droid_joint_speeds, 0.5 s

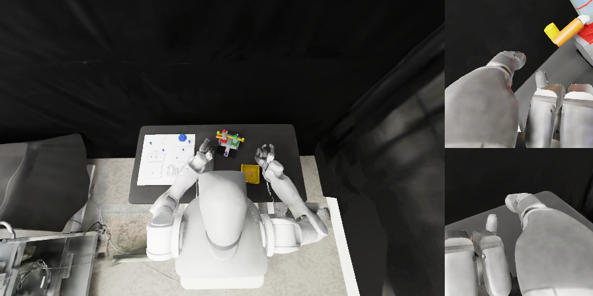R joints 13 -50 69 110 85 -22 31, 494 -290 198, 96 -28 4, -24 -73 65, 24, tips -40 -79 197, -37 -108 195, -19 -77 100, 0 -79 94, 19 -84 81. L joints 35 -17 49 72 1 -33 -5, 573 90 114, 85 -51 8, 8 -2 -100, 26, tips -43 81 196, -40 113 196, -17 76 101, 2 78 95, 22 81 85. Camera 48 -4 1268, 37 0 -93, -1 -100 -1

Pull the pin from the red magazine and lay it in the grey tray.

[0.00, 0.00, 0.00, 0.00, 0.00, 0.00, 0.00, 0.72, 0.000, 0.000, 0.000, 0.000, 0.000, 0.000, 0.000, 0.000, 0.000, 0.000, 0.000, 0.000, 0.000, 0.000, 0.000, 0.14, 0.07, -0.06, -0.19, -0.02, 0.02, -0.10, 0.69, 0.000, 0.000, 0.000, 0.000, 0.000, 0.000, 0.000, 0.000, 0.000, 0.000, 0.000, 0.000, 0.000, 0.000, 0.000]
